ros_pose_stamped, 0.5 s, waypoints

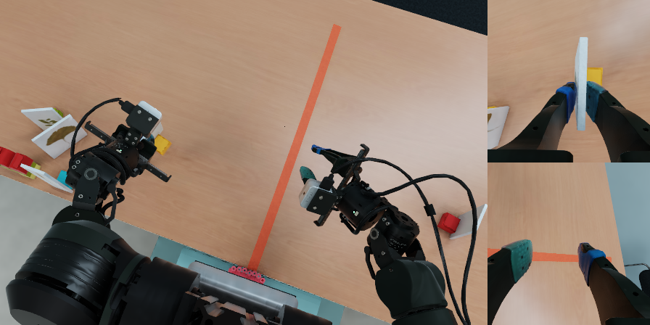R 296 -42 174, 51 76 -40, 73 -14 67, 37. L 243 261 149, 63 3 -78, -22 -95 -21, 5. Camera 48 -2 915, 26 9 -96, 34 -94 0
right_pose: {position: {x: 0.2959, y: -0.0422, z: 0.1740}, orientation: {x: -0.520, y: -0.655, z: -0.547, w: 0.046}}
right_gripper: {position: 0.0375}
left_pose: {position: {x: 0.2426, y: 0.2608, z: 0.1494}, orientation: {x: -0.932, y: 0.139, z: -0.328, w: 0.064}}
left_gripper: {position: 0.0048}

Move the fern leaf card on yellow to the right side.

right_pose: {position: {x: 0.3111, y: 0.0282, z: 0.1734}, orientation: {x: -0.388, y: -0.761, z: -0.516, w: 0.069}}
right_gripper: {position: 0.0383}
left_pose: {position: {x: 0.2637, y: 0.1886, z: 0.1619}, orientation: {x: -0.807, y: 0.418, z: -0.411, w: 0.070}}
left_gripper: {position: 0.0000}
